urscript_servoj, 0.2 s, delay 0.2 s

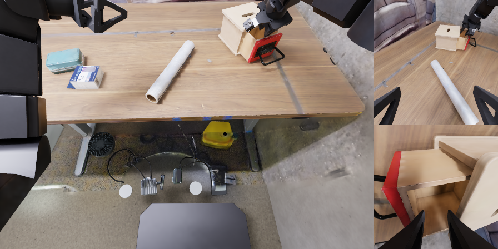R joints -82 13 89 -27 30 62 -13, 808 -254 99, 39 -10 -91, 85 43 32, 32. L joints 40 -27 -5 85 61 -39 -66, 664 206 253, 59 -72 -37, -77 -64 0, 99. Torso joints 44. Base. Camera 218 28 454, 50 0 -87, 0 -100 -1
servoj([-1.4392, 0.2279, 1.5460, -0.4633, 0.5195, 1.0738, -0.2246]) # right
rq_move(174) # right
servoj([0.7014, -0.4791, -0.0814, 1.4766, 1.0583, -0.6789, -1.1603]) # left
rq_move(2) # left
set_torso([0.044])
set_base([0.000, 0.000, 0.0000])

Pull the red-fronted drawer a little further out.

servoj([-1.4332, 0.2485, 1.5323, -0.5141, 0.5050, 1.0936, -0.1913]) # right
rq_move(115) # right
set_base([0.000, 0.000, 0.0003])
